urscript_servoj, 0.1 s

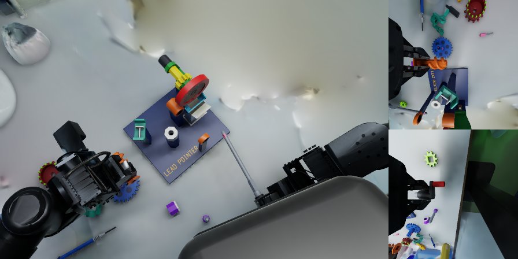R joints -40 -71 98 -132 63 -19 36, 123 -128 102, -8 44 -89, -8 89 45, 23. L joints -20 58 -50 -119 136 24 68, 303 162 137, 7 -23 -97, 25 -94 24, 19. Camera 164 42 907, 23 -9 -97, -36 -93 0
servoj([-0.6944, -1.2479, 1.7180, -2.3124, 1.0955, -0.3316, 0.6230]) # right
rq_move(199) # right
servoj([-0.3417, 1.0189, -0.8772, -2.0725, 2.3779, 0.4195, 1.1803]) # left
rq_move(210) # left

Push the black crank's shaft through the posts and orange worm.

servoj([-0.7166, -1.2974, 1.7148, -2.3341, 1.1349, -0.4172, 0.5203]) # right
rq_move(255) # right
servoj([-0.2815, 1.0520, -0.8510, -2.1971, 2.3782, 0.3389, 1.1397]) # left
rq_move(255) # left
